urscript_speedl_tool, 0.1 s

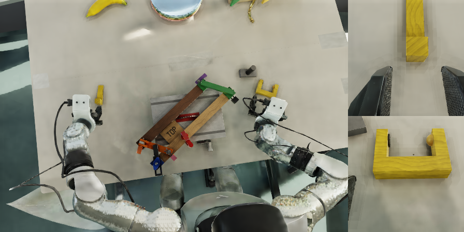R 320 794 180, 28 49 82, 95 0 -32, 80. L -266 779 153, 2 76 64, 100 -1 -2, 33. Camera 833, 0 99 16, 100 0 0

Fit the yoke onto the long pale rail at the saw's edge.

speedl(in_tool([-0.014, 0.012, 0.056, 0.00, 0.00, 0.00]), a=5) # right
rq_move(0) # right
speedl(in_tool([0.000, 0.000, 0.000, 0.00, 0.00, 0.00]), a=5) # left
rq_move(147) # left
